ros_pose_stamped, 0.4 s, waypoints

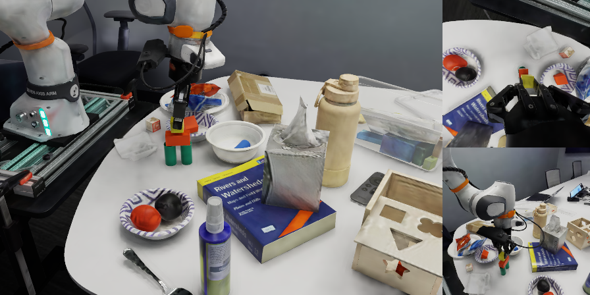R 340 -7 119, -18 -3 -98, -28 96 2, 30. Camera 689 -820 577, -24 82 -52, 96 28 0
pose: {position: {x: 0.3402, y: -0.0066, z: 0.1186}, orientation: {x: 0.144, y: -0.985, z: 0.004, w: 0.090}}
gripper: {position: 0.0304}

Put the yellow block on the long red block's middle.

pose: {position: {x: 0.3423, y: -0.0094, z: 0.1138}, orientation: {x: 0.144, y: -0.985, z: 0.012, w: 0.094}}
gripper: {position: 0.0003}
